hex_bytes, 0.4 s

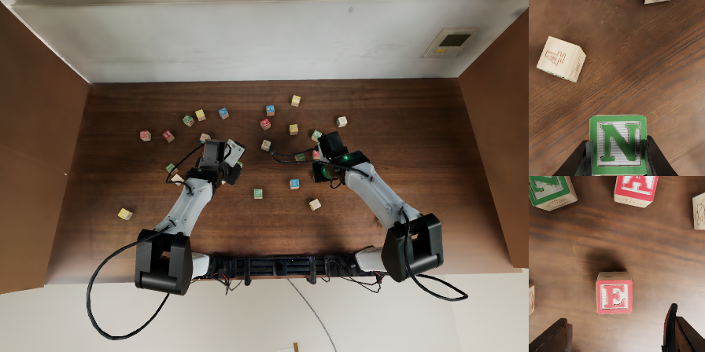R 206 846 278, -4 97 23, 98 -1 19, 54. L -107 848 299, 25 86 45, 87 0 -49, 28. Camera 933, 0 95 30, 100 0 0

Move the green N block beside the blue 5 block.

8008008008008008007197948117E48067FD7F6FFF
